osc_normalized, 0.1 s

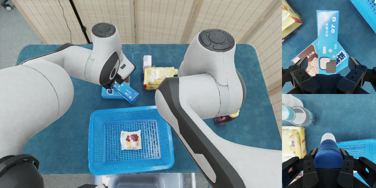R 471 -126 257, 0 -1 -100, -100 -7 0, 44. L 572 139 138, -1 0 -100, -83 56 1, 85. Camera 239 3 854, 36 3 -93, 9 -100 1

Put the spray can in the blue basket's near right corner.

[-0.078, 0.033, 0.047, 0.000, 0.000, 0.000, 0.90, 0.000, 0.000, 0.000, 0.000, 0.000, 0.000, -1.00]
